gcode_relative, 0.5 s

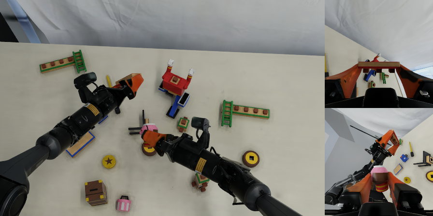R 283 -1 255, 46 88 -13, 30 -30 -91, 41. L 459 76 209, 79 -56 -25, -18 -61 77, 95. Camera -17 -42 989, 46 2 -89, 4 -100 0

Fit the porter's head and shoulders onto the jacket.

T1 G91 G1 X0.0 Y0.0 Z0.0 A0.0 B0.0 C0.0 S0.0
T2 G91 G1 X-47.1 Y-32.7 Z23.9 A-10.8 B0.3 C-8.0 S53.9
